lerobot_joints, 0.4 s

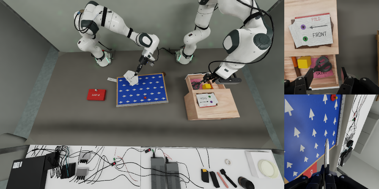R joints 53 26 25 -100 -60 84 15, 356 -58 278, 68 -53 -51, 65 10 76, 6. L joints 26 -12 -25 -115 -5 103 2, 503 504 397, 0 0 -100, 0 -100 0, 59. Camera 833 38 1054, -33 -4 -94, 0 100 -4
{"right_j1.pos": 52.7, "right_j2.pos": 25.6, "right_j3.pos": 25.2, "right_j4.pos": -99.8, "right_j5.pos": -60.3, "right_j6.pos": 83.9, "right_j7.pos": 15.3, "right_grip.pos": 6, "left_j1.pos": 25.9, "left_j2.pos": -12.3, "left_j3.pos": -25.4, "left_j4.pos": -114.5, "left_j5.pos": -5.3, "left_j6.pos": 103.4, "left_j7.pos": 2.1, "left_grip.pos": 66}

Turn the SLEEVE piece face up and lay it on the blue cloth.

{"right_j1.pos": 56.4, "right_j2.pos": 36.5, "right_j3.pos": 20.3, "right_j4.pos": -80.1, "right_j5.pos": -52.6, "right_j6.pos": 76.7, "right_j7.pos": 46.3, "right_grip.pos": 0, "left_j1.pos": 25.9, "left_j2.pos": -12.3, "left_j3.pos": -25.4, "left_j4.pos": -114.5, "left_j5.pos": -5.3, "left_j6.pos": 103.4, "left_j7.pos": 2.1, "left_grip.pos": 66}
